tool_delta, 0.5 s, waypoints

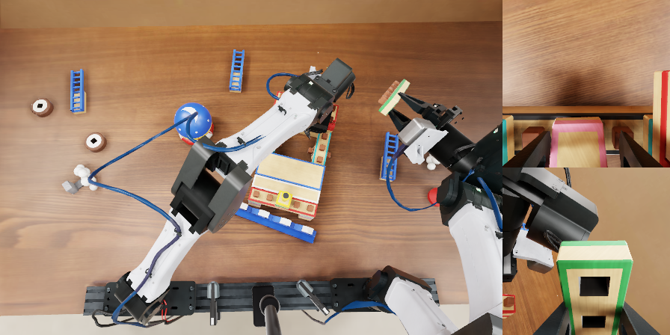R 269 511 289, -60 12 79, 41 -80 43, 31. L 140 718 361, 10 93 35, 96 -1 -27, 42. Camera 780, 0 95 30, 100 0 0

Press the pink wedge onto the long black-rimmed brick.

R500500500500500500469 L495496499503499500501
